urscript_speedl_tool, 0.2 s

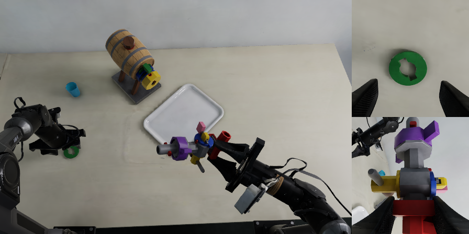R 95 579 190, -87 -3 49, 28 -85 44, 42. L -365 806 282, 1 100 -2, 95 0 30, 71. Camera 857, 0 90 44, 100 0 0

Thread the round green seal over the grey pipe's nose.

speedl(in_tool([0.000, 0.000, 0.000, 0.00, 0.00, 0.00]), a=5) # right
rq_move(183) # right
speedl(in_tool([-0.006, -0.001, 0.053, 0.00, 0.01, 0.00]), a=5) # left
rq_move(73) # left
